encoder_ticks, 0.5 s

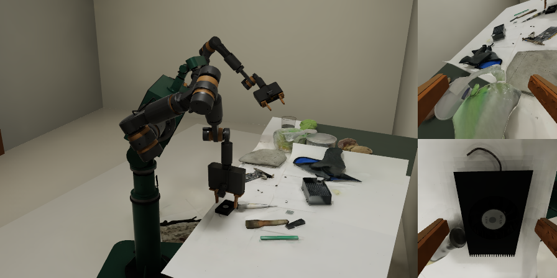R joints 59 63 115 127 84 -35 21, 408 -327 35, 0 1 -100, -92 39 0, 72. L joints -99 37 110 -106 -36 -57 -23, 631 402 228, 39 -85 -37, -89 -23 -40, 70. Base. Head -14 62. Camera 475 -1761 820, -9 94 -34, 100 9 0
2714,2768,3360,3493,3001,1655,2285,72,927,2470,3305,839,1640,1404,1786,70,0,0,2048,1888,2752

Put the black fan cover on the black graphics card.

2695,2782,3320,3492,2939,1694,2333,65,1031,2662,3153,866,1589,1379,1633,44,0,0,2048,1890,2751
